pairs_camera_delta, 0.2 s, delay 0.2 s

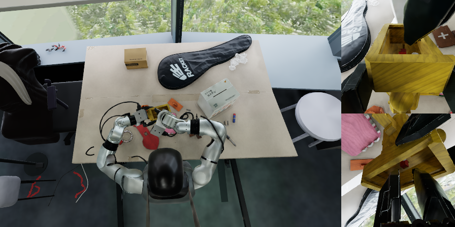R -51 4 909, -27 -14 95, -85 -43 -30, 16. L -81 3 931, 86 -25 45, 32 94 -9, 62. Camera 1039, 0 -33 -94

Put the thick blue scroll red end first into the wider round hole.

R: position x=+35 y=+2 z=-12 rotation rx=-1.5 ry=-1.3 rz=+11.3 grip=+12 | L: position x=+0 y=+0 z=+0 grip=-41
